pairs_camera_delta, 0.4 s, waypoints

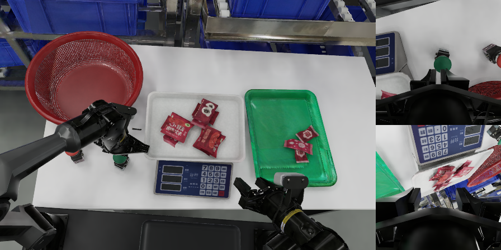R 153 144 684, -44 -39 81, -85 -10 -51, 56. L -182 72 771, -6 38 92, -97 -23 3, 7. Camera 857, 10 -40 -91

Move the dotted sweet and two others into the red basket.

R: position x=+0 y=+0 z=+0 rotation rx=+0.0 ry=+0.1 rz=-0.1 grip=+1 | L: position x=+61 y=-31 z=-23 rotation rx=+4.3 ry=+4.1 rz=+4.7 grip=+27
